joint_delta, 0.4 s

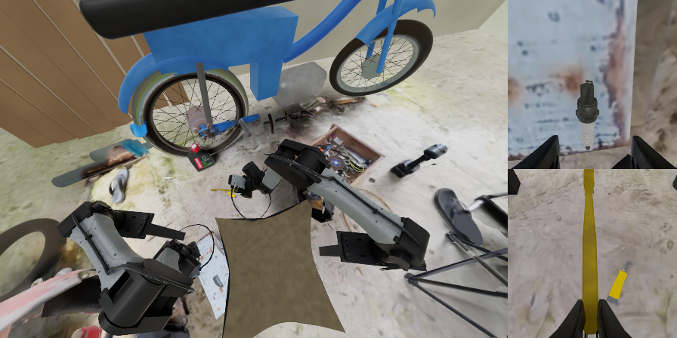R joints 56 170 88 34 -27 -26, 231 80 207, -4 75 -65, 100 5 -1, 10. L joints -117 173 43 39 2 24, -81 254 121, -3 3 -100, -63 77 4, 47. Camera -43 -76 937, 49 9 -87, 10 -99 -5

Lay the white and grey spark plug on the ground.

R500500500500500500490 L482513537478479470499
